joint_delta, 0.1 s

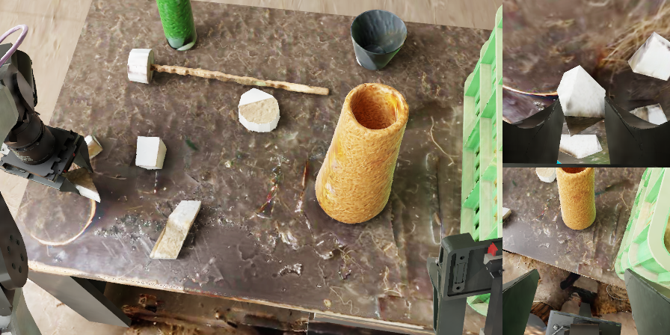R joints 9 44 89 -75 -1 -1, 153 -203 368, 85 15 -50, 18 -98 0, 87. L joints 15 119 89 -58 1 -56, 377 294 40, 4 0 -100, 94 -34 4, 38. Camera -3 -17 868, 44 4 -90, 2 -100 -3

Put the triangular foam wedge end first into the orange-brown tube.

L441386442551470526462
